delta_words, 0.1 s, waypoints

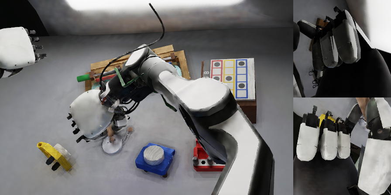R -254 706 470, 10 97 -23, 94 -2 35, 12, tips 40 92 66, 42 55 72, 22 76 5, 36 77 -8, 48 76 -26. L -460 586 621, -7 100 6, 86 3 52, 0, tips 37 -79 60, 36 -51 62, 23 -70 6, 37 -68 -8, 51 -65 -21. Camera 719, -18 77 61, 98 22 0

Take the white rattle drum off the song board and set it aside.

R left 1 down 1 near 3 tipaway 0 close 12t500500500i500500500 L left 1 up 1 cw 1t500500500i500501500
